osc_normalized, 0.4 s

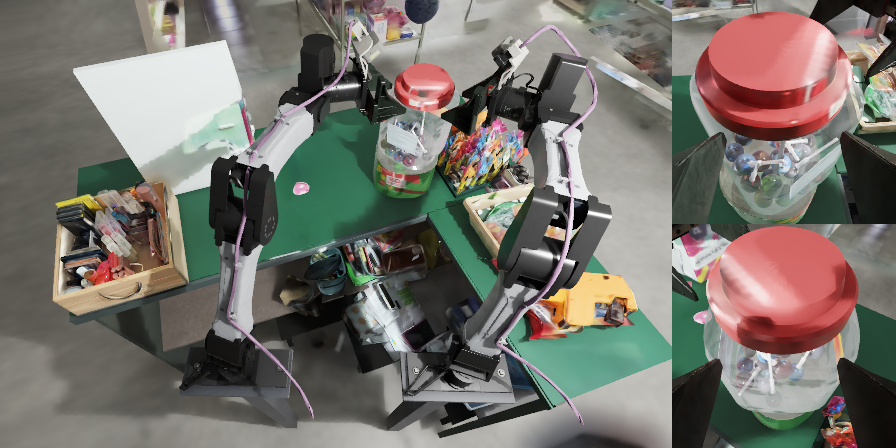R 484 -225 315, 61 78 -14, 79 -62 1, 87. L 512 -92 311, 27 -96 -7, -96 -27 3, 86. Camera -169 15 834, 55 2 -84, 2 -100 -1

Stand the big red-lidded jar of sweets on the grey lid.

[-0.027, -0.153, 0.007, 0.007, -0.002, -0.057, -0.99, 0.063, 0.202, 0.001, -0.008, 0.002, 0.021, -1.00]
